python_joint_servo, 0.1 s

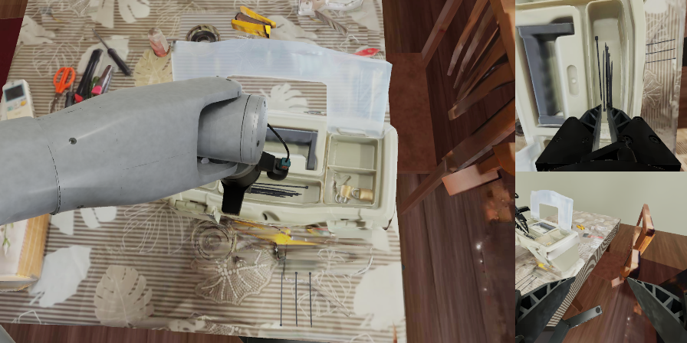R joints 15 57 -8 -129 54 31 50, 256 -395 266, 77 31 -56, 39 -92 3, 78. L joints -40 -68 50 -106 -67 37 -40, 383 86 169, 7 -1 -100, -99 14 -7, 7. Camera 161 10 859, 33 7 -94, 2 -100 -6
right.servo_j([0.256, 0.998, -0.148, -2.248, 0.942, 0.537, 0.867])
right.gripper.move(0.078)
left.servo_j([-0.705, -1.187, 0.865, -1.856, -1.165, 0.650, -0.691])
left.gripper.move(0.007)

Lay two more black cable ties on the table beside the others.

left.servo_j([-0.697, -1.185, 0.868, -1.860, -1.164, 0.650, -0.679])
